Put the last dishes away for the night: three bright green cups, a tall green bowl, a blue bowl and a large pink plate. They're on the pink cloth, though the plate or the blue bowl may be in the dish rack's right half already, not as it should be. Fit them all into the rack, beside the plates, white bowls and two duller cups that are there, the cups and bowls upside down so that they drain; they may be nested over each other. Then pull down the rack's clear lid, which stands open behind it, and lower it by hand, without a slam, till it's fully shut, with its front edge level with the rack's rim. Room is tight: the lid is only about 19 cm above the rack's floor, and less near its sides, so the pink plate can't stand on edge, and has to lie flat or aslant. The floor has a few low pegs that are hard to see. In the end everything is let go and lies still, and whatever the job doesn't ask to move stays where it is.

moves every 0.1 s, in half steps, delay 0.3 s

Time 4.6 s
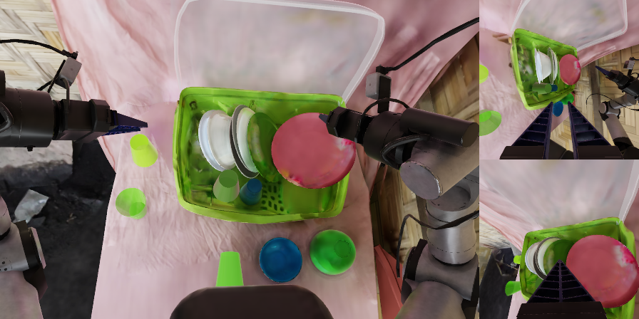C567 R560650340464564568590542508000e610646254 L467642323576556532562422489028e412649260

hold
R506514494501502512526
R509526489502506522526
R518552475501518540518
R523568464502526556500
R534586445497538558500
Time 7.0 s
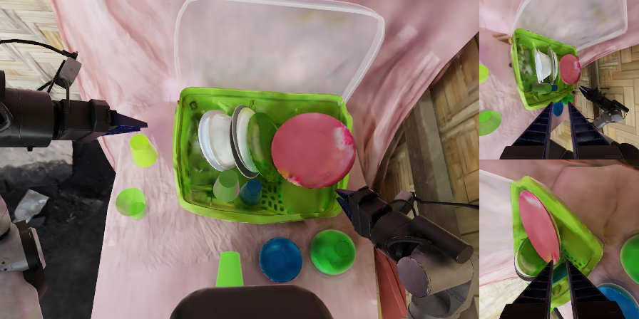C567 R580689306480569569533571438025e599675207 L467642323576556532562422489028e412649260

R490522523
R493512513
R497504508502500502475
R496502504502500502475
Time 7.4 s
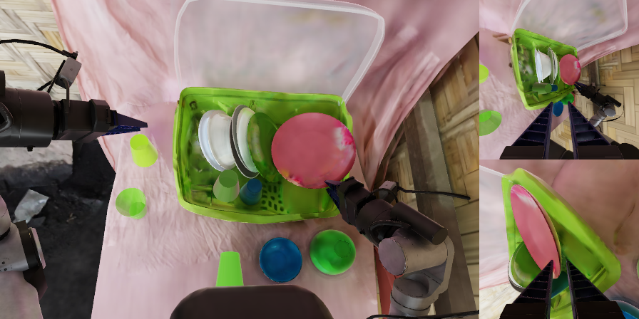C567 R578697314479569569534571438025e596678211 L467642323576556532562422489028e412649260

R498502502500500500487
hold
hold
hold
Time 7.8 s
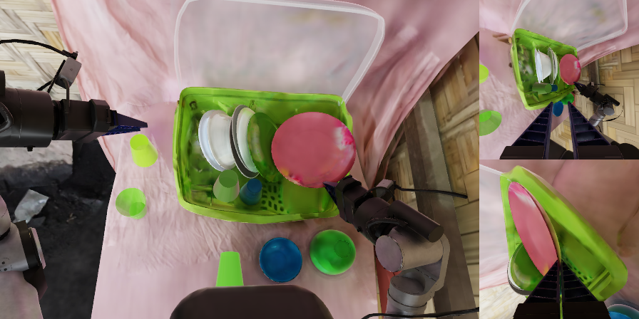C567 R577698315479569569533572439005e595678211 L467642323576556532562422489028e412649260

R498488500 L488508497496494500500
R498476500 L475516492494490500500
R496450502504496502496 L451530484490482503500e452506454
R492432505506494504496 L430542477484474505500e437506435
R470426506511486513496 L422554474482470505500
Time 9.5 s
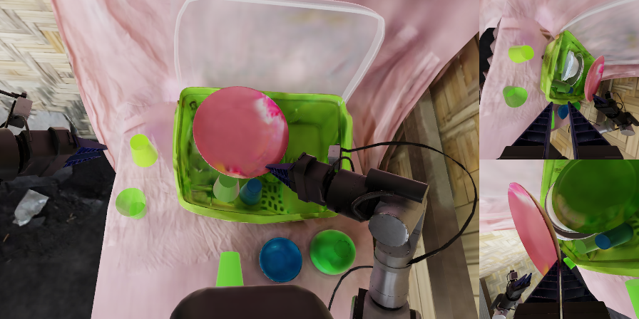C567 R531672316431551551533585459005e592676235 L445657316563566541563426522028e393648238

R398484500489468487496 L498504498
R424484500493474489496
R448488500493480491496e488452555
R476496502496490494496e504470528
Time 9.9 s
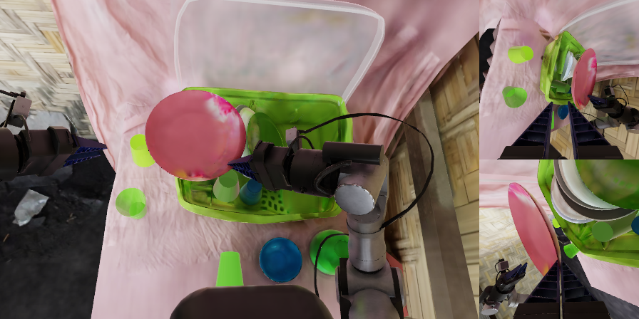C567 R509669316425558533545580461005e584671252 L445656316563565542563425522028e392646237

R494498502
hold
hold
hold
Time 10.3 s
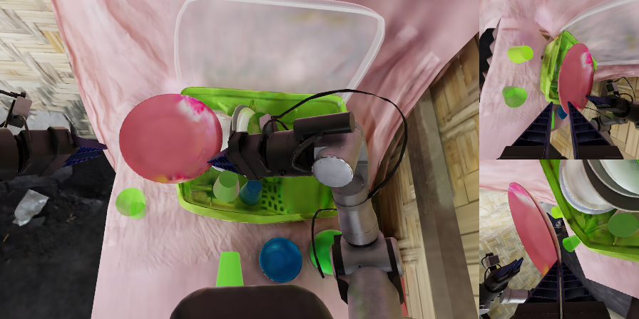C567 R500667316426563522554576464005e581663263 L445656316563565542563425522028e391646237

L513518509
L526536520500500496500
L540546525
L542546529
L534532519
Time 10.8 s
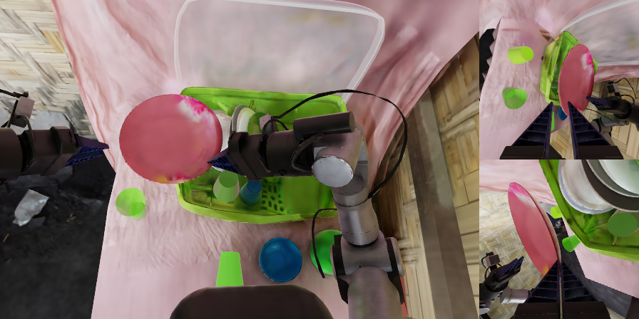C567 R500667316426563522554576463005e581663263 L447658318563565542563425522028e392647237

L521518510
L509506507500500498472
L504502504500500498472
L502498502500500498485
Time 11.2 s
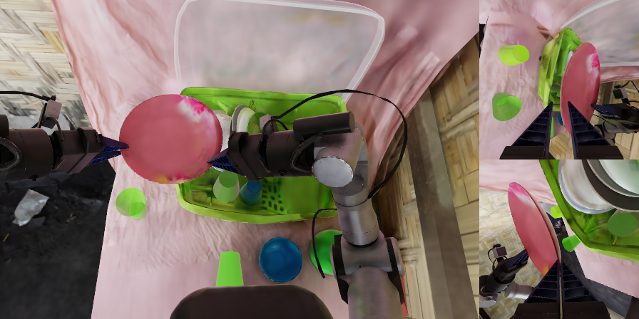C567 R500667316426563522554576463005e581663263 L454666322564565541562425522028e395651240

hold
hold
hold
R500500502500502500524
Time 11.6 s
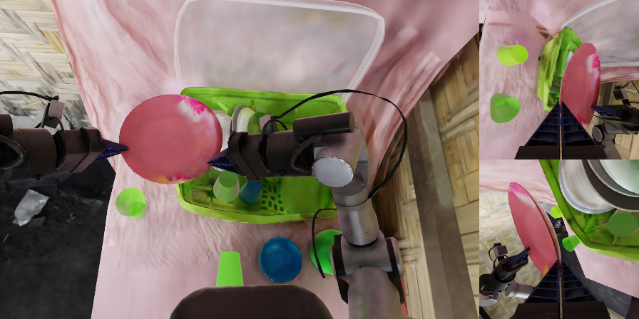C567 R500667316426563522554576463005e581663263 L454667322565564541561424522004e396652240

R500500500500502500524
R510494497500500500518 L496504502
R518488495e528486498 L488508505
R537476491502502504500e545488488 L481522491500502500496
R551468486507502508500 L476536478500504500496
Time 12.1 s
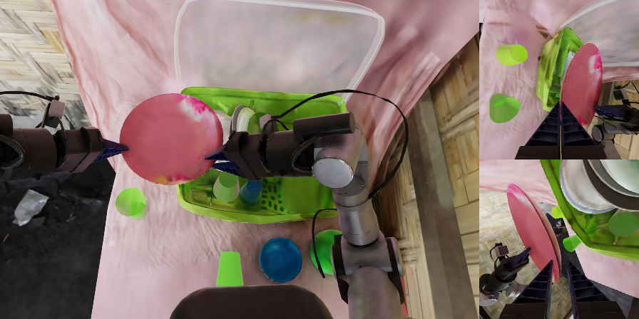C567 R500667316425563522553576463026e582663263 L454667322565564541561424522004e396652240

R571460488518510521540 L478550446500508498497
R586454491529516532540 L483556417500512496496
R598450490539526537540 L484562397500514496496
R600444490547532540540 L484560393500514496497
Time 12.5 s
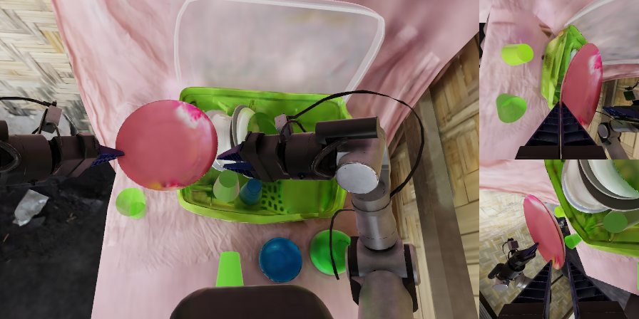C567 R508660314422557526548581466034e589663258 L451672319566564540562424519004e395654235

R590446473547536534530 L483560389500510498497
R579448462542540529514 L485558389502508500496
R553460460529532518500 L485558389500508500497e524526396
R534476467517522511500 L483560391500508500497e530520399
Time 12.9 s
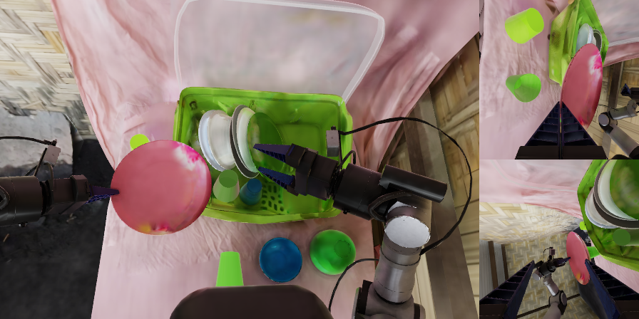C567 R526648312418523553520597488095e592676234 L448684299572561533561422512004e395661218

R515488483508510505500e500500450 L482566395502506502497
R506498496e520490470 L482570397500504502497
R498506498 L481578411500502502497
R496504498 L480584423500502504497
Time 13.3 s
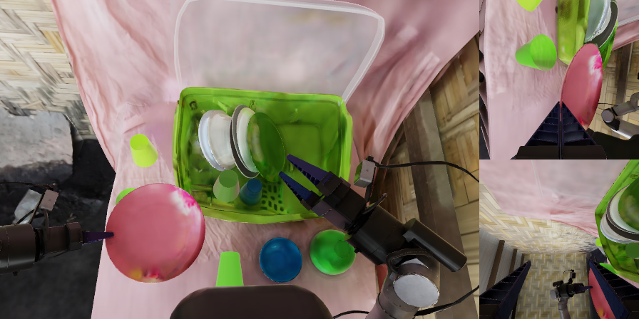C567 R536641306429501570507600506102e584684213 L445696277574561529562422507004e400665197

R498502498 L484570449
Re515492489 L492550469498498502497
Re515492489 L495526486
R498504498 L500510494
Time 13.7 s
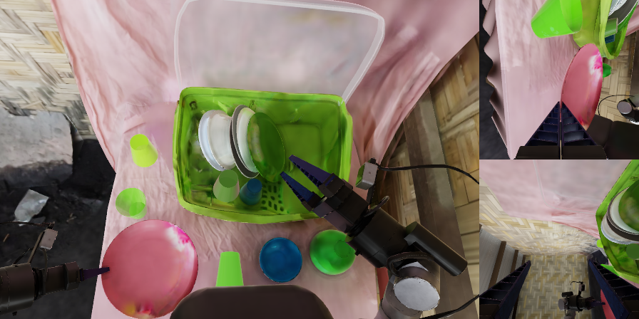C567 R537640305429500571507600506102e586682210 L441712261573562528564423503004e407666182

L500502500
hold
hold
hold
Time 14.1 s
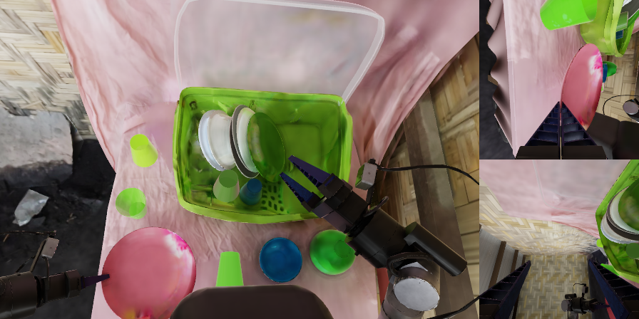C567 R537641305429501571507600506102e588682209 L441716258573563529564424504004e409667180

hold
hold
L498520500498500502497
L498540500496500504497
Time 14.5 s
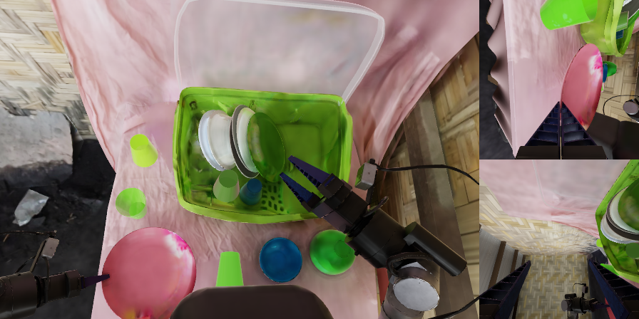C567 R536641305429501571507600505102e588682209 L441717258573563529564424504004e409667180

L500550500
L502552500
L502538500
L502520500
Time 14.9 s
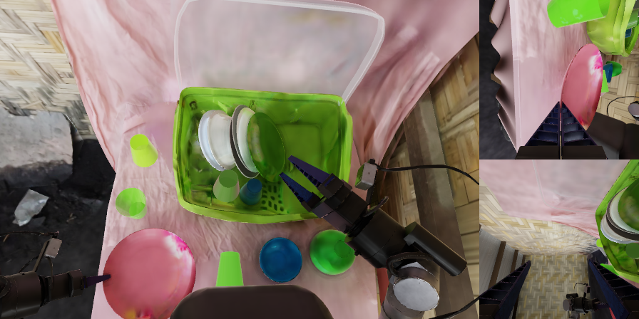C567 R536641305429501571507600505102e588682209 L440722258571565528566425505004e409668181

L500506502500500500521
L500502500500500500521
L500500500500500500515
hold
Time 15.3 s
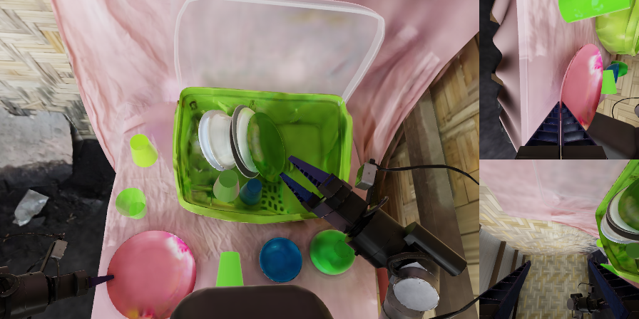C567 R536641305429501571507600505102e588682209 L440728258571565528566425506006e411670182

hold
hold
L492492497
L483486493
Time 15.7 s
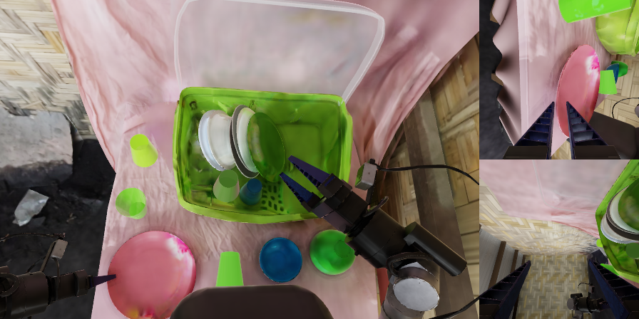C567 R536641305429501571507600505102e588682209 L440728258571565528566425506023e410670182

L473464488498504504518
L471444486497506508518
L514434501492516521511
L561436513486524529500
L610448525490530531500
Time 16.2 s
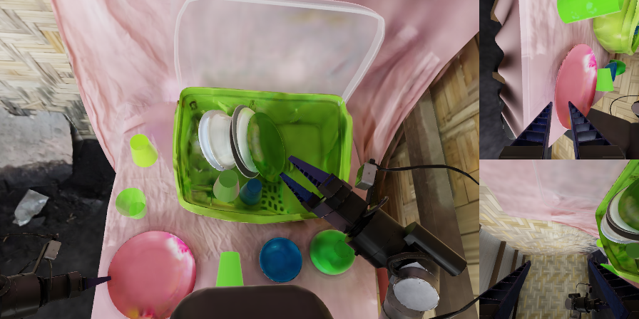C567 R536641305429501571507600505102e588682209 L437723257571566526567426506035e408668183

L629466528493530533500
L643478527494528529500e478510656
L643488527496524528500e506512680
L642496523498522526500
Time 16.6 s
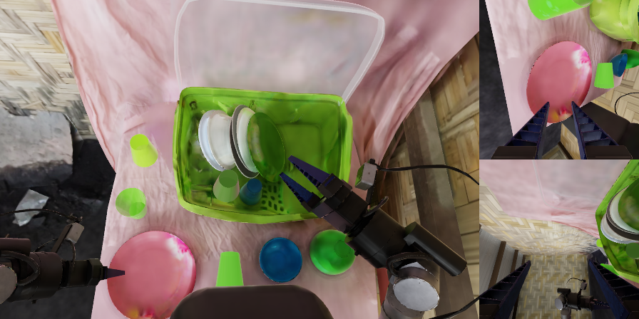C567 R536641305429501571507600505102e588682209 L451713260558581510581441503041e401665195

L644496523500522524500
L644496521500518522500e614506672
L642498519502516522500e629484654
L638498517504516524500
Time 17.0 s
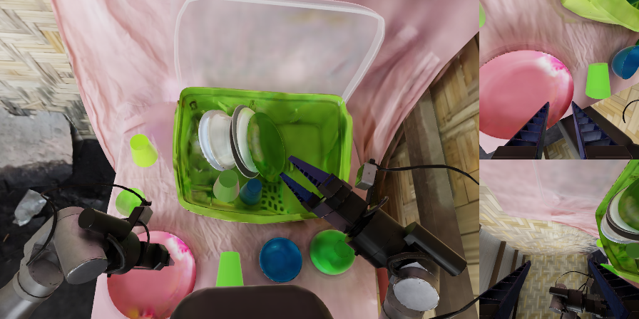C567 R536641305429501571507600505102e588682209 L479711266542591499591458494041e406669228

L640494515502514524500
L636490515504512522500
L630488516506512520500e649428562
L593490511503508516500e606428544
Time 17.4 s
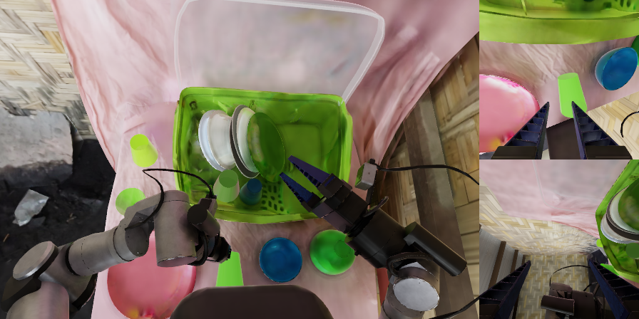C567 R536641305429501571507600505102e588682209 L509711269527596496595473484041e433667257

L561492511505504512500
L527498506502502506500
L508500503
hold
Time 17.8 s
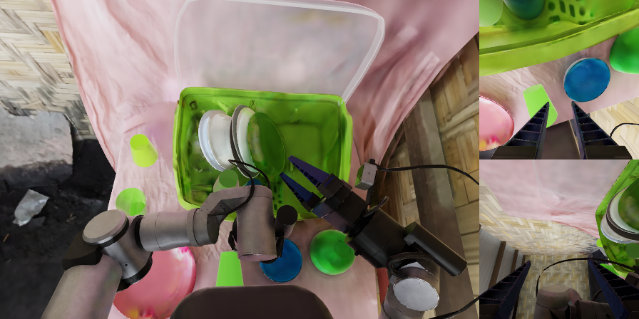C567 R536641305429501571507600505102e588682209 L532708271515599497596485476041e460657268

hold
hold
hold
L502516500
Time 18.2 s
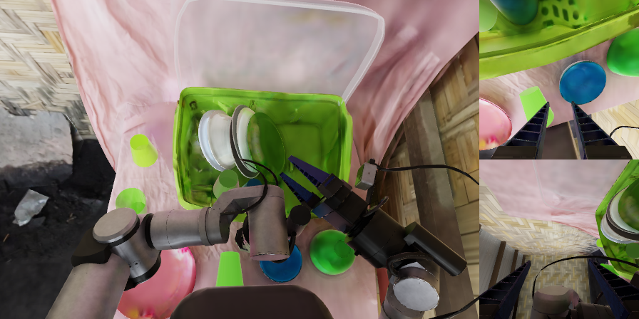C567 R536641305429501571507600505102e588682209 L534708272513599497596486476041e464655268

L504532502
L506552500
L508564497e496496502
L506560496e497488508
L498548504
L500530502
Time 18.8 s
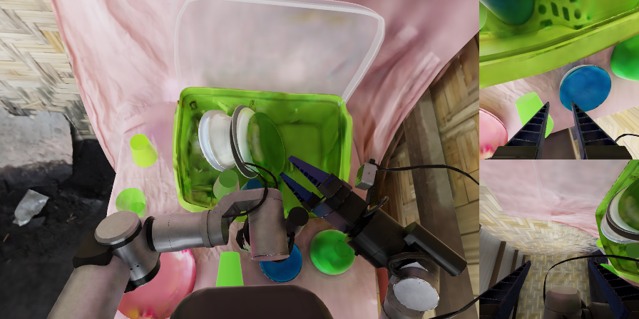C567 R536641305429501571507600505102e588682209 L536716272514599497596486475041e464656267

L502518498
L502508498500500500460e499480512
L502504496498500500460e497474516
L496500504502500502473
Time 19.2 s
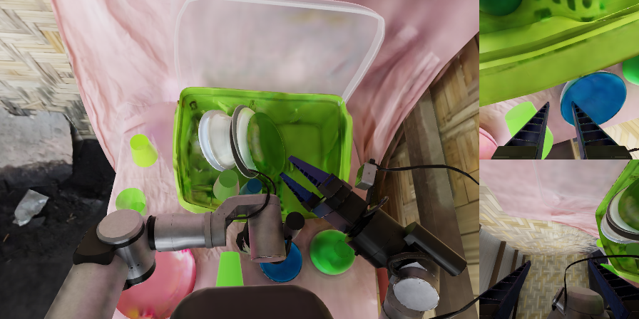C567 R536641305429501571507600505102e588682209 L536724272513599498596487476041e464655268

L498500502500500500493
hold
hold
hold
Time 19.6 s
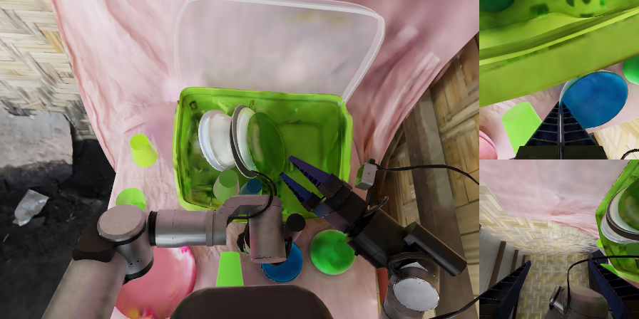C567 R536641305429501571507600505102e588682209 L537725272513599497596486475004e464652270

hold
R508512497500494502500 L500488500
R518522495500488504500 L500476500
R529546484496494502500 L496446496493494491496
R530562472 L489422493485488483496
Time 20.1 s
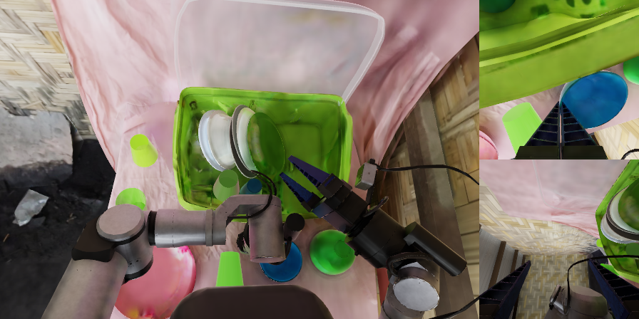C567 R536641305428500570506600506102e588682208 L537724272513599497596486475004e463652270

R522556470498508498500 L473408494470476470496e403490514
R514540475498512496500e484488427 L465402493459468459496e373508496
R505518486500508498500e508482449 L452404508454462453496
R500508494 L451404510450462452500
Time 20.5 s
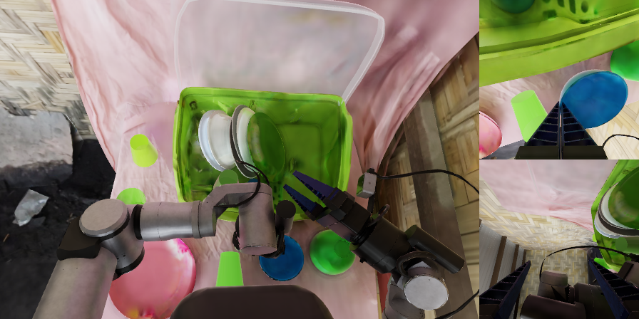C567 R540650300426500567505600506102e586682202 L534713271522597489596476484004e455651271

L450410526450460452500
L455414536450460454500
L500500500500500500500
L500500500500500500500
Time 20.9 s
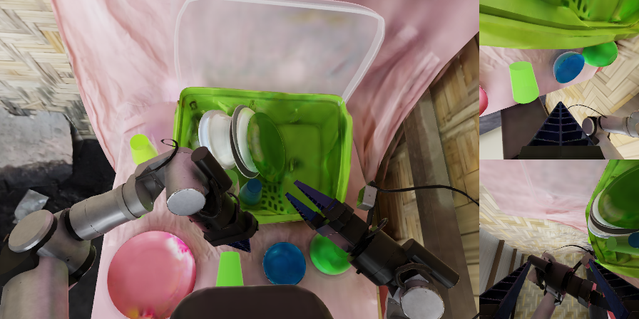C567 R542653298429501570507600506102e585680193 L525693272556576468583448522000e431655267

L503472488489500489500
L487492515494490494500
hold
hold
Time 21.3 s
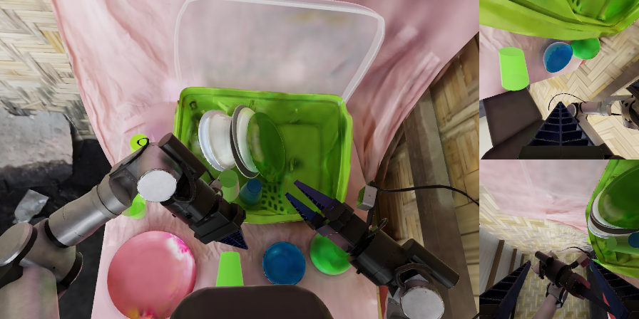C567 R542653298429501570507600506102e585680193 L522687273567565465574443535000e425657263

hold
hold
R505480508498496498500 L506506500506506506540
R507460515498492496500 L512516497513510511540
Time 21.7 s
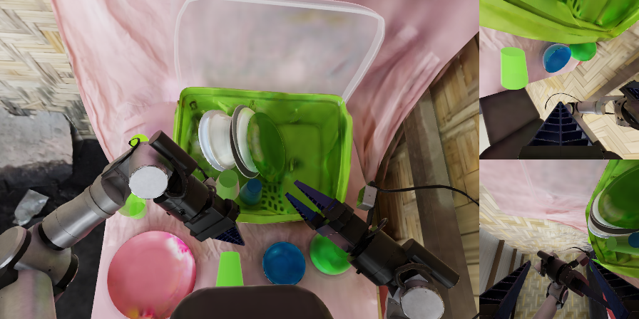C567 R542653298429501570507600506102e586679194 L521686274569564465572442538000e424657262

R512448523500492494500 L527534488526520524532
R512450523498492494500 L535550483537530533512
R509470513500496496500 L544554478543536539500
R504490506 L543560483545536543500
L541556483545536541500
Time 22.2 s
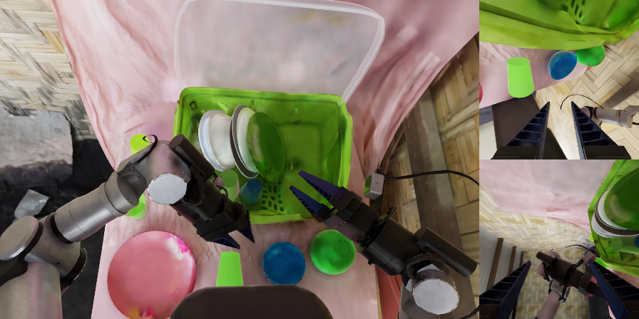C567 R543646301425504566508600503102e594677201 L524692274557576469582448523040e430654266

L537554485543534539500
L527540488530524530500
L517528493520516521500
L506514500511508509500e528474504
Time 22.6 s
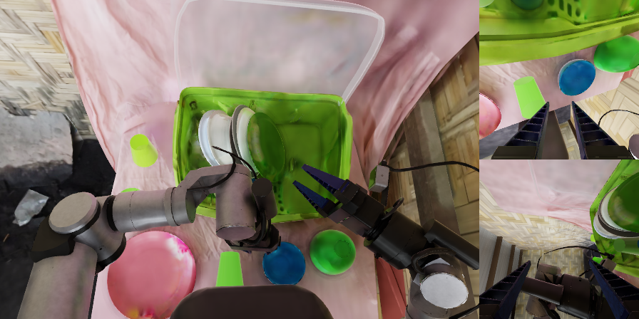C567 R543643302425505566510599504102e598676205 L533703271526596487595472488041e450647274

L502504498e506478506
L496500502
hold
hold
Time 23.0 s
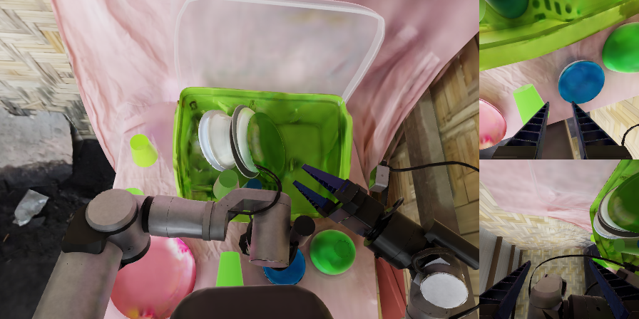C567 R543643302425505566510599504102e598676205 L537708269515599497596485476041e463642274

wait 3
L502516500
L504534502500498502500
L506556500
L510568497
L506562496
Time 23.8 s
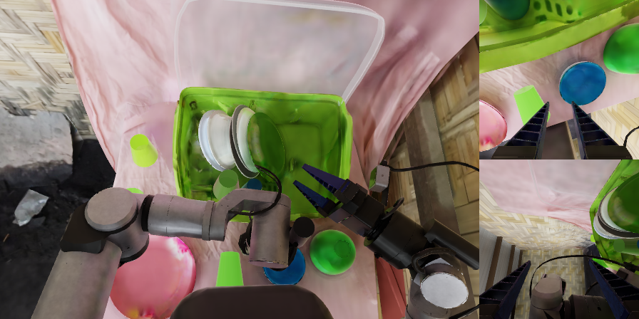C567 R543643302425505566510599504102e598676205 L537710269514599498596486476041e463642275

L506550496e511508493
L504532498e508498499
L500518500
L502506500498500500460
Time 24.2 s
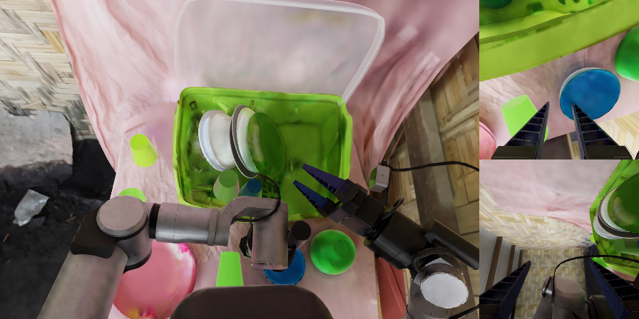C567 R544643302425505566510599504102e598676205 L538721269514599498596486476041e465646272

L502502498498502500460
L502502498500500500472
L504500498500500500492
hold
